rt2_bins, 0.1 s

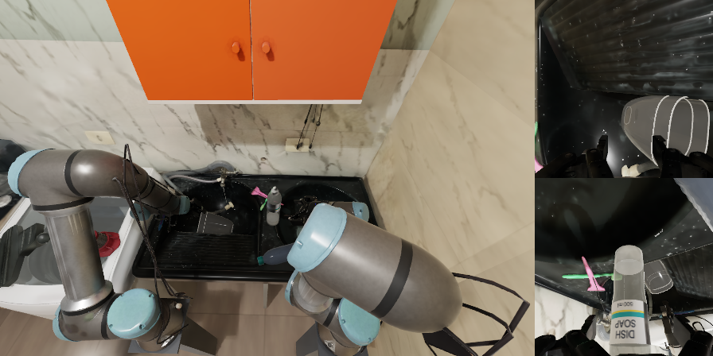R 415 -149 169, 41 71 -58, -87 50 0, 87. L 486 293 7, 1 -64 -77, -1 77 -64, 55. Camera -120 -48 971, 67 0 -75, 2 -100 2

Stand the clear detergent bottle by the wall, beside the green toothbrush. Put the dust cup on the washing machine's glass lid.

0 133 136 125 129 129 128 0 128 129 119 128 128 128 94
